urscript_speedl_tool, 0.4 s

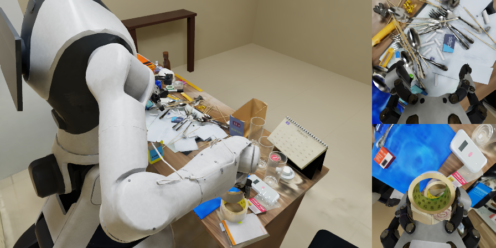R 155 691 536, 9 94 34, 97 0 -25, 102. L -109 705 1087, 61 79 -2, -5 0 -100, 120. Camera 784, 0 61 79, 100 0 0

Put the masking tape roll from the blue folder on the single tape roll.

speedl(in_tool([-0.037, 0.021, -0.007, 0.00, 0.00, 0.00]), a=5) # right
rq_move(127) # right
speedl(in_tool([0.000, 0.000, 0.000, 0.00, 0.00, 0.00]), a=5) # left
rq_move(0) # left
